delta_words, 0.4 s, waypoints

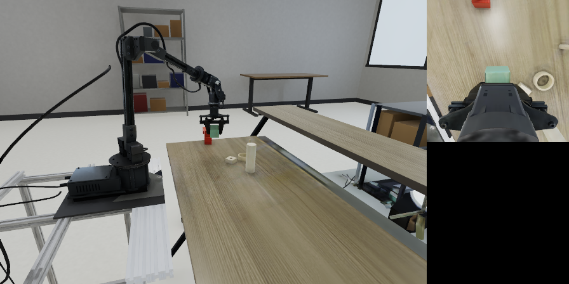R 4 240 780, 2 100 2, 100 -2 0, 30. Camera 339, 0 34 94, 100 0 0

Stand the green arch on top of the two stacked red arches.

R left 20 up 8 away 98 tipnear 1 ccw 7 tipleft 1 close 30
